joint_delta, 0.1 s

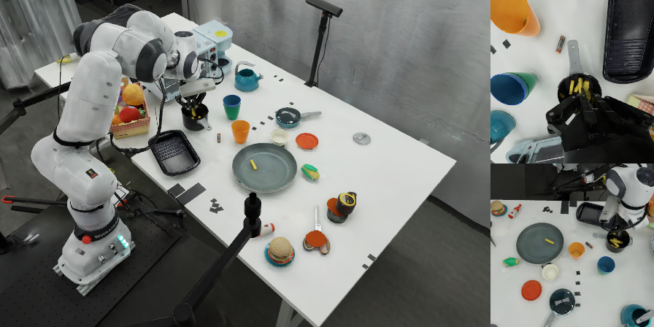R joints -2 37 18 -104 -16 138 -34, 618 172 94, -2 0 -100, -87 50 2, 11. Camera -273 -717 1110, 56 39 -74, 57 -82 0

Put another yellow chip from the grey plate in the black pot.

R518545483535487523527489
